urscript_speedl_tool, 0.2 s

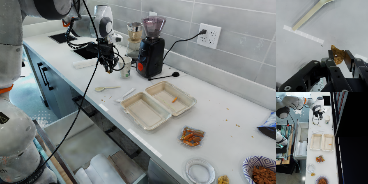R -169 507 926, 0 100 0, -90 0 43, 27. Camera 576, 0 58 81, 100 0 0

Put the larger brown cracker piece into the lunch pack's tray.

speedl(in_tool([0.002, -0.105, -0.108, -0.01, 0.01, 0.16]), a=5)
rq_move(177)
